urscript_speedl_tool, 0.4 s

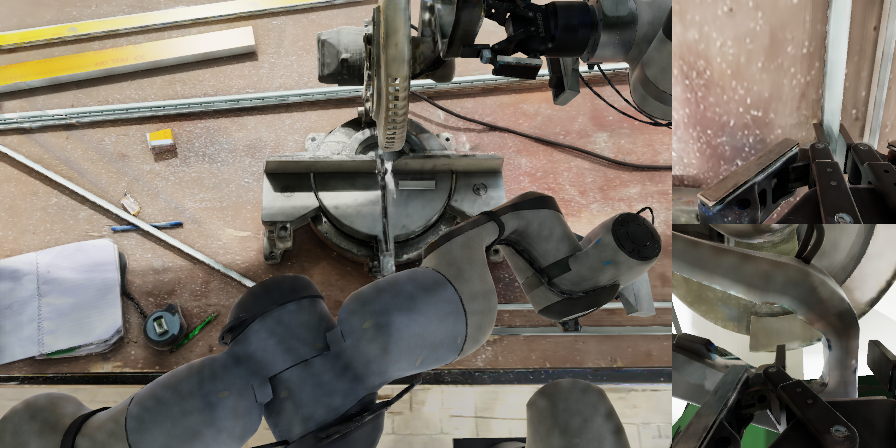R 173 678 562, -100 0 0, 0 0 -100, 65. L 381 1068 274, 0 100 -1, 1 -1 -100, 12. Camera 1097, 0 93 38, 100 0 0

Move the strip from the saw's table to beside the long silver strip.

speedl(in_tool([0.000, 0.000, 0.000, 0.00, 0.00, 0.00]), a=5) # right
rq_move(70) # right
speedl(in_tool([0.001, 0.001, 0.002, 0.00, 0.00, 0.00]), a=5) # left
rq_move(255) # left
